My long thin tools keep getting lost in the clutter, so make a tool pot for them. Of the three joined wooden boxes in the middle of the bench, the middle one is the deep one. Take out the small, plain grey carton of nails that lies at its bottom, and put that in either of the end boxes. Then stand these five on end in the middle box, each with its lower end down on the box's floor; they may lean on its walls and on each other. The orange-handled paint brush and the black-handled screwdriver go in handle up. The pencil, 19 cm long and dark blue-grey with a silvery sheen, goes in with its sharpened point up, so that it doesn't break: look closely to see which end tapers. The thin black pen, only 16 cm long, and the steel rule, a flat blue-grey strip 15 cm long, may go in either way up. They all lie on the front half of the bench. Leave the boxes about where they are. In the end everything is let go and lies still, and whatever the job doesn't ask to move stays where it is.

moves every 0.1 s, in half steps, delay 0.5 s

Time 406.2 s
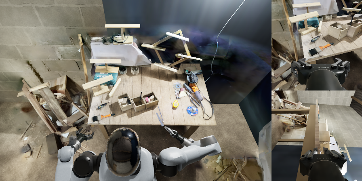C556 R568843382424499565499400499021e622754315 L404813366522558579596501473102e403766217

R494500506499500498494
R492500507499500498495
R493498509
R493500509e502506487
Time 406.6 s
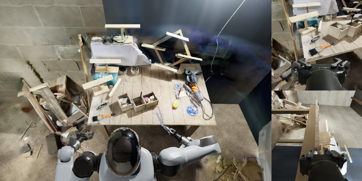C556 R564843385424499565500400498021e622755314 L404813366522558579596501473102e403766217

R496500508500500500485e503508484
R501498504501502502485
R504502501500502500492
hold
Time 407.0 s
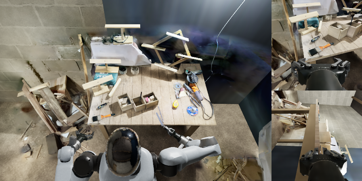C556 R562843386424500565499400499015e622755313 L404813366522558579596501473102e403766217

hold
hold
hold
hold
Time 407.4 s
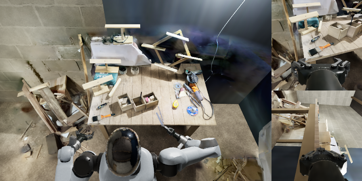C556 R561843387424499565500400498002e623756311 L404813366522558579596501473102e403766217

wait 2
R501486497497500499499
R501472496496502499499
R499436496486510507499
R492410496475516513499
R487392500468520518499
R481388507465522521499e528408402
R476404509475516518499
R479426506483510512499
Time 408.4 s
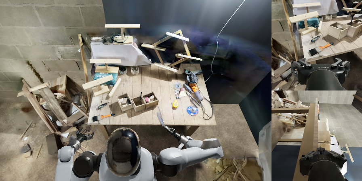C556 R563839387427504568500400505002e626749306 L404813366522558579596501473102e403766217

R480434509479512512499
R482424515475516513499
R475404518472518517499
R471396521466520519499
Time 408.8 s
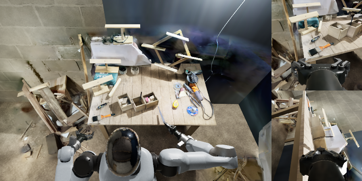C556 R562821388437514576513405528002e632732291 L404813366522558579596501473102e403766217

R460388531464522519499
R453386540463524520499
R440392552463522520499
R435402562464522519499
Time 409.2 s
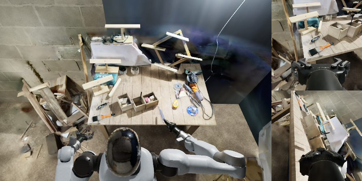C556 R561810390445526580525415545002e632723279 L404813366522558579596501473102e403766217

R438426559471516515499
R444446552479510512499
R452462556479514512499
R452468560474516511499
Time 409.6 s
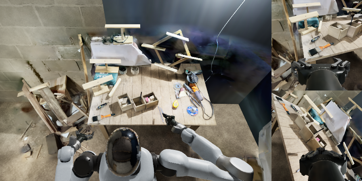C556 R555792397457546578547438562002e631719273 L404813366522558579596501473102e403766217

R444472569471518513499
R443474578471520515499e473442648
R442482587466522512499
R447486594462526512499
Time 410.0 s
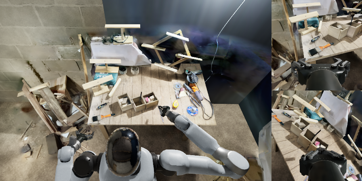C556 R545784407462559571562459567002e632724288 L404813366522558579596501473102e403766217

R448488598464524511499e413386636
R449492595464524511499
R462504582469522509499
R471510568477518506499
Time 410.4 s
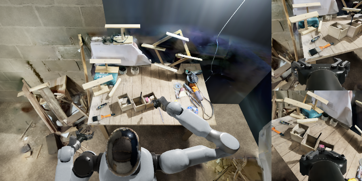C556 R532782420463572558575487564002e626719314 L404813366522558579596501473102e403766217

R484514544484512504499e435454545
R490508531492508501499e453462528
R500502517
R501498508
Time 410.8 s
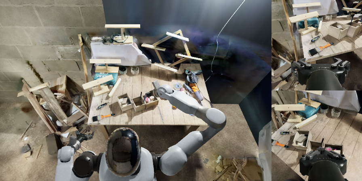C556 R520782436463583542585512551002e611700338 L404813366522558579596501473102e403766217

R499496503
R498496501
R498496501
R498496501
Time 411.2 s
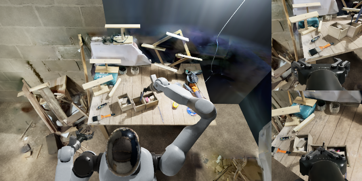C556 R518785441464586537588519544002e601694346 L404813366522558579596501473102e403766217

hold
hold
hold
hold
R500530500
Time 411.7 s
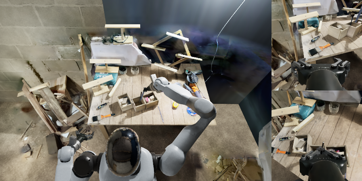C556 R518784442464585537588518544002e600693347 L404813366522558579596501473102e403766217

R500560500
R502566493
R500560494e480498516
R497554499e476492517
R504552499
R504542501
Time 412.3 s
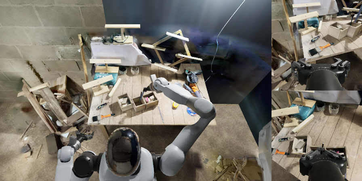C556 R518789443464585538588517544002e599694348 L404813366522558579596501473102e403766217

R501534497
R499526498e483492511
R500522500e478486510
R504518501
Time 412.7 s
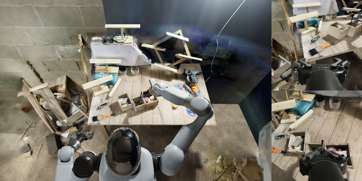C556 R518800442464585538588518544002e596696351 L404813366522558579596501473102e403766217

R503514501
R500514500
R500516500e486492507
R500514500e481488507
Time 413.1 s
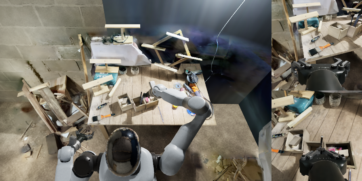C556 R517806442464585537588518544002e595696353 L404813366522558579596501473102e403766217

R503510501
R503504501500500500514
R501502502500500500514
R500502500500500500511
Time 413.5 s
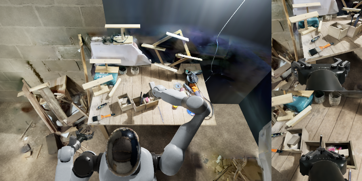C556 R517808442463585537588518544002e593696354 L404813366522558579596501473102e403766217

hold
hold
hold
hold
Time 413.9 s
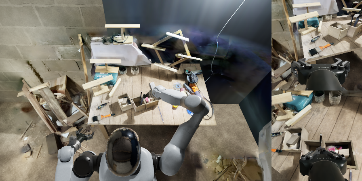C556 R518809442464585537588518544012e591695354 L404813366522558579596501473102e403766217

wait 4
R506488494
R511476490
R541466477497502497500
R568464465493506492500
R592500467491512486500
R598536471488514483500e505482485
